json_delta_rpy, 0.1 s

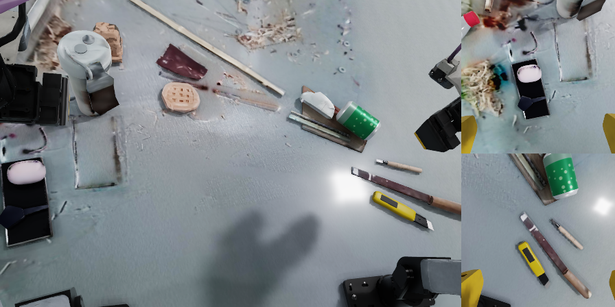R 261 -336 263, 31 -3 -95, 47 -86 18, 92. L 263 356 277, 36 6 -93, -1 -100 -7, 92. Camera -26 197 697, 44 -26 -86, -12 -97 23

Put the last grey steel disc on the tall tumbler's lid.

{"right": {"grip": 1.00}, "left": {"position": {"x": -0.3, "y": 0.0, "z": 0.0}, "grip": 1.00}}
